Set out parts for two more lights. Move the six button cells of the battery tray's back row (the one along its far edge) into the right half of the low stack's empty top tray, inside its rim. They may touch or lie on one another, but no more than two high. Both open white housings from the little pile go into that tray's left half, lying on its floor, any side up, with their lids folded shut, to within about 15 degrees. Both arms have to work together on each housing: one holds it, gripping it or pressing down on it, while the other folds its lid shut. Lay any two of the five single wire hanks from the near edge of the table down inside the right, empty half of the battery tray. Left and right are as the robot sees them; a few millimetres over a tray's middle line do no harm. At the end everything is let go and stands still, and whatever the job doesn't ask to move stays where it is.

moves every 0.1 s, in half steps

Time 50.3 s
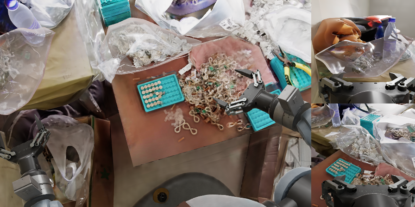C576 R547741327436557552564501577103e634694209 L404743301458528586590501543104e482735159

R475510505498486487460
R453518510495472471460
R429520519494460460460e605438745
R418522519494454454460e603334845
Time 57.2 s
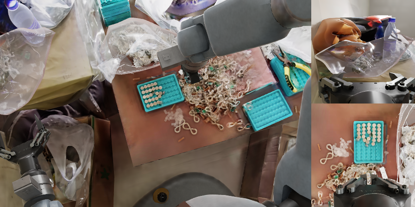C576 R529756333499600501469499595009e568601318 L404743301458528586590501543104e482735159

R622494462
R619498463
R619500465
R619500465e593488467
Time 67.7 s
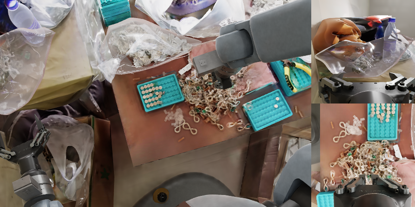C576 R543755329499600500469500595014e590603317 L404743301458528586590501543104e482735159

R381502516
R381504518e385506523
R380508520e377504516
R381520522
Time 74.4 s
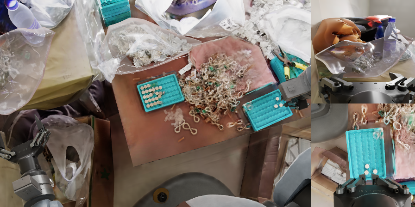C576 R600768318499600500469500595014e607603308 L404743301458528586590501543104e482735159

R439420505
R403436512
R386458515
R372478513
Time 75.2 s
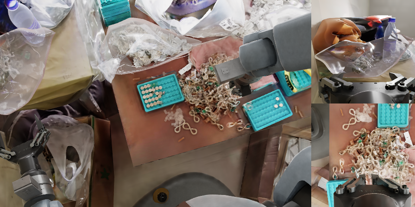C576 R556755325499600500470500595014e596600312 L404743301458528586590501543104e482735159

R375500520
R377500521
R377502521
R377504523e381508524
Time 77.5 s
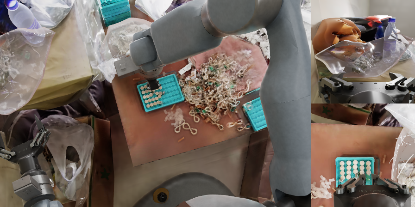C576 R498775334499600500469500595014e543622326 L404743301458528586590501543104e482735159

R490504497
R492502498
R496502499
R498500499500500500486
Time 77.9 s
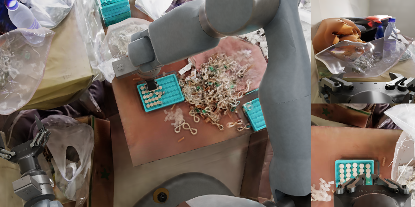C576 R496775334499600500469500595012e542622325 L404743301458528586590501543104e482735159

R501502498500500500486
R501502498500500500491
R501502498498500499491e490498497
R501502496498500499491e490498497
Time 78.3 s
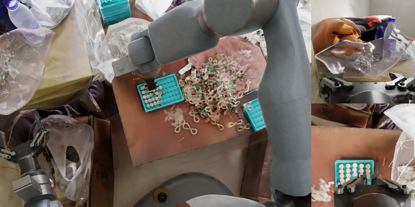C576 R496775334499600500469500595009e542622325 L404743301458528586590501543104e482735159

hold
hold
hold
R501476498
R501454498
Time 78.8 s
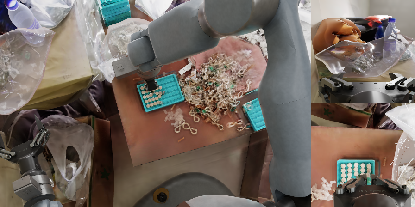C576 R496773333499600499469500595009e543619324 L404743301458528586590501543104e482735159

R523426499
R549412493
R585428486
R607452476
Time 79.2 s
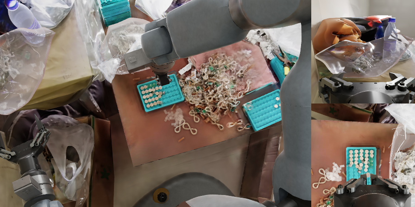C576 R508758332498600500469499595009e555606321 L404743301458528586590501543104e482735159

R624476469
R624486469e573458478
R626492470e573466478
R625494472
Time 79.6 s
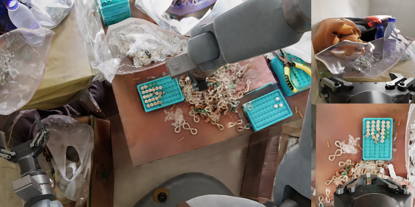C576 R533756327499600500468499595009e571599317 L404743301458528586590501543104e482735159

R624498469
R622500468
R621498470e590488469
R623498473e590488464
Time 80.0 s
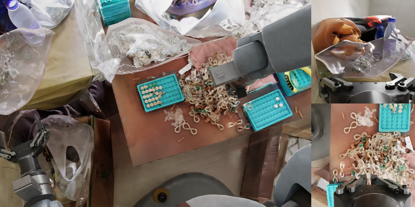C576 R559756322499600500468500595009e588595311 L404743301458528586590501543104e482735159

R621500472
R621500472
R622506475
R624510475e540496475
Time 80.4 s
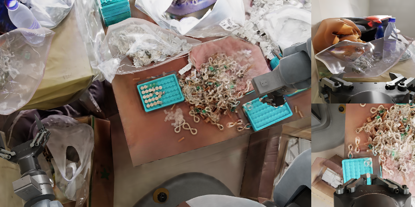C576 R583757316498600499468500595009e598594305 L404743301458528586590501543104e482735159

R619530478e544518493
R613546484
R578562488
R546572496
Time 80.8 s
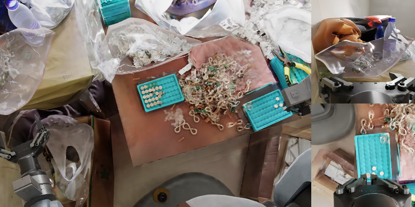C576 R601767313498600499469500595009e606601307 L404743301458528586590501543104e482735159

R518556502
R509536505
R504516506
R503504503
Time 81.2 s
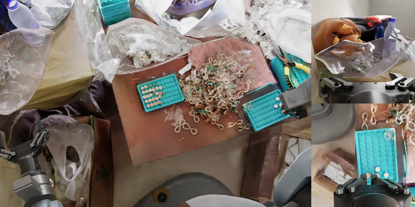C576 R602774312498600499469500595009e611608310 L404743301458528586590501543104e482735159

R504500506
R505500504
R505500504
R505500504
R503500503
hold
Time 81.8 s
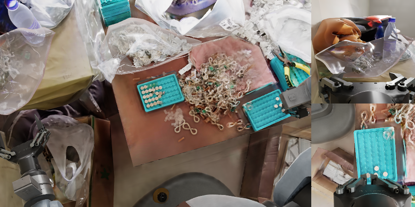C576 R603774313499600500469500595009e611608310 L404743301458528586590501543104e482735159

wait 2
R500500500501500498514
R500498500500500500506
R497474497
R498450499
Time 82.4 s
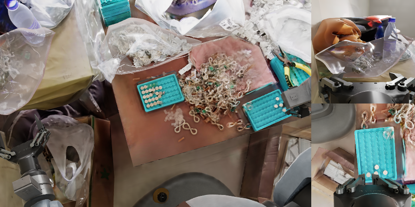C576 R603771313499600499469500595015e609605309 L404743301458528586590501543104e482735159

R464430507
R434420510
R398438517
R380462520
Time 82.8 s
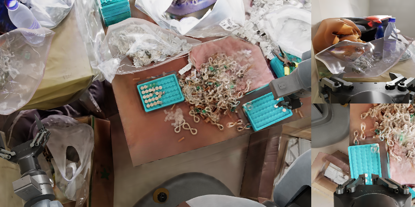C576 R589758316499600500470500595015e601594304 L404743301458528586590501543104e482735159

R367480520
R369488520e499522523
R370496518e496536537
R367500521
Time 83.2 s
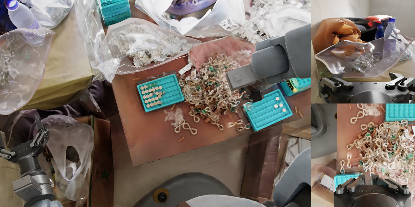C576 R562755320499600499469500595015e598598309 L404743301458528586590501543104e482735159

R369500527
R371500527
R373502528
R371502527e386510532
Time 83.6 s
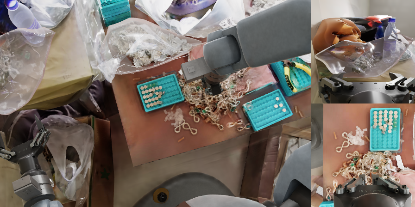C576 R536755325499600499470501595015e584603318 L404743301458528586590501543104e482735159

R371504527e373506521
R372506532
R374516530
R374524530e380530507
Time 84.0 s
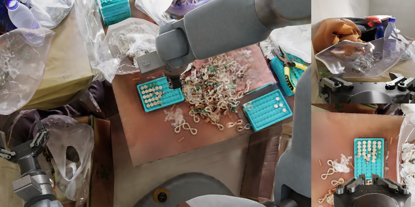C576 R510758330499600499469501595015e561608322 L404743301458528586590501543104e482735159

R393550526e382546506
R408570524
R453574514
R481562506
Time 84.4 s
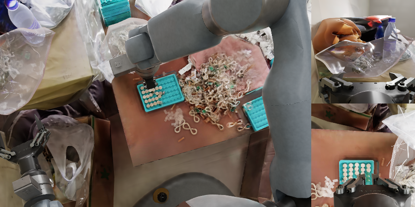C576 R495770333499600499469500595015e543618324 L404743301458528586590501543104e482735159

R499534504
R500512500
hold
hold
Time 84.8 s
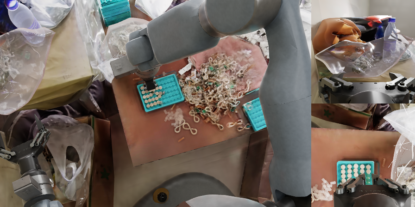C576 R495773333499600499469500595015e542621325 L404743301458528586590501543104e482735159

hold
R498504499
R498508499
R498510499
R498510499
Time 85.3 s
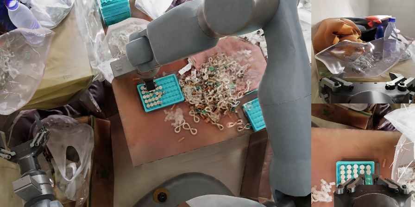C576 R495775333499600499469500595015e542622325 L404743301458528586590501543104e482735159

R494506498
R490502497
R490500497
R494500498
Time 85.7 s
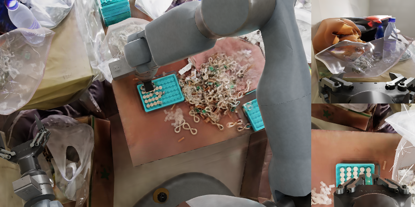C576 R494775333499600499469500595015e541623325 L404743301458528586590501543104e482735159

R498500499501500498485
R498500499501500498485
R498500499500500500491
R501500498500500500491
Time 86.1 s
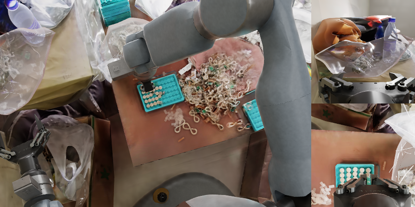C576 R494775333499600500469500595009e541622325 L404743301458528586590501543104e482735159

R501500498500500500491
hold
R501476498
R500452500
R523424499
R552410494
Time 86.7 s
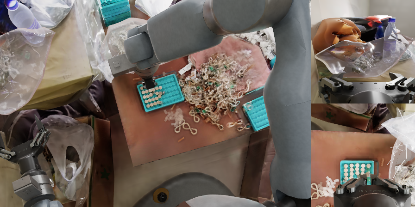C576 R497765332499600500469500595009e546614323 L404743301458528586590501543104e482735159

R594430489
R617454484
R631478478e579448477
R628486477e575456476
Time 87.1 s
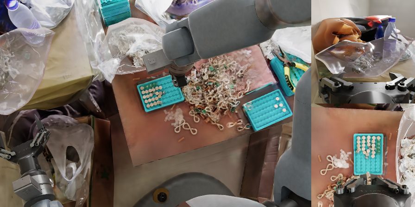C576 R520756330499600500468499595009e563602319 L404743301458528586590501543104e482735159

R631494478
R630498477
R630498477
R629498479
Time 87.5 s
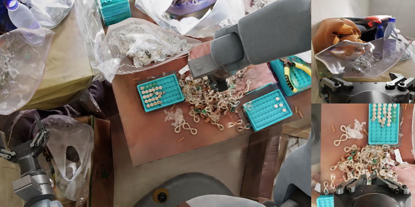C576 R547756327499600500468500595009e580597314 L404743301458528586590501543104e482735159

R628500481e597490469
R626500480e594492464
R623506477
R626510482
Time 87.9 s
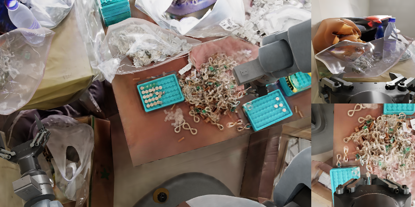C576 R573757323499600500468500595009e596596309 L404743301458528586590501543104e482735159

R623528484
R620544487e551528500
R583562491e551554517
R545574498
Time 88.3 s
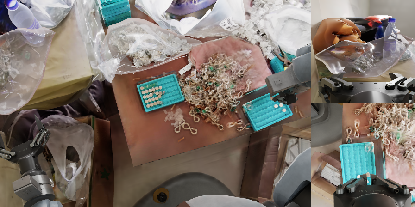C576 R592767321499600500468500595009e605602309 L404743301458528586590501543104e482735159

R518558502
R508538502
R502518507
R503506503
